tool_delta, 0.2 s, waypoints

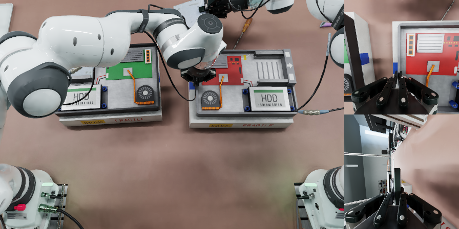R 119 874 772, -93 36 -4, 36 93 4, 18. L 90 943 487, -1 100 0, 100 1 1, 8. Camera 1042, 0 94 35, 100 0 0

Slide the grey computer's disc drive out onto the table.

R526519548503504504482 L500500500500500500492
